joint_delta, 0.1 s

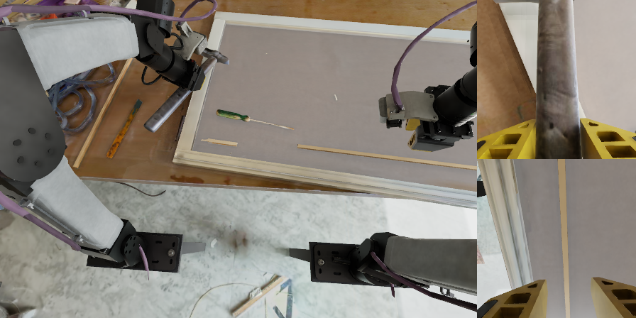R joints -18 89 72 -74 0 -102, 251 -330 127, -1 1 -100, 100 -10 -1, 32. L joints -8 109 76 -33 10 16, 430 157 64, 36 -23 -90, -45 -89 4, 28. Camera 27 -8 545, 35 6 -93, 5 -100 -4

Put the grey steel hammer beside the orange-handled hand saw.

R500500500500500500501 L543449476551464439472
